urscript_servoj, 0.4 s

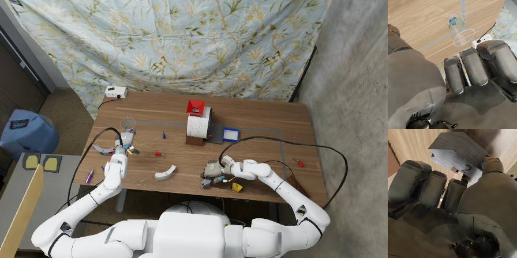R joints -33 -66 -46 -117 -42 34 20, 370 -65 62, 2 3 -100, -47 -88 -4, 33, tips -37 -151 234, -35 -195 235, -9 -152 134, 12 -153 130, 32 -157 124. L joints 93 74 -16 -139 30 45 -14, 497 356 191, 24 10 -97, 90 36 26, 95, tips -66 118 226, -70 232 225, -23 155 128, -2 156 126, 18 164 119. Camera -106 5 1329, 54 2 -84, 6 -100 1
servoj([-0.5801, -1.1451, -0.8101, -2.0477, -0.7329, 0.5946, 0.3414]) # right
rq_move(167) # right
set_thumb([-0.037, -0.151, 0.234]) # right
set_index([-0.035, -0.195, 0.235]) # right
set_middle([-0.009, -0.152, 0.134]) # right
set_ring([0.012, -0.153, 0.130]) # right
set_little([0.032, -0.157, 0.124]) # right
servoj([1.6251, 1.2975, -0.2732, -2.4311, 0.5253, 0.7909, -0.2490]) # left
rq_move(0) # left
set_thumb([-0.066, 0.118, 0.226]) # left
set_index([-0.070, 0.232, 0.225]) # left
set_middle([-0.023, 0.155, 0.128]) # left
set_ring([-0.002, 0.156, 0.126]) # left
set_little([0.018, 0.164, 0.119]) # left

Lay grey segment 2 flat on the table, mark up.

servoj([-0.5824, -1.1254, -0.8222, -2.0149, -0.7660, 0.6129, 0.3198]) # right
rq_move(255) # right
set_thumb([-0.038, -0.151, 0.234]) # right
set_index([-0.034, -0.195, 0.235]) # right
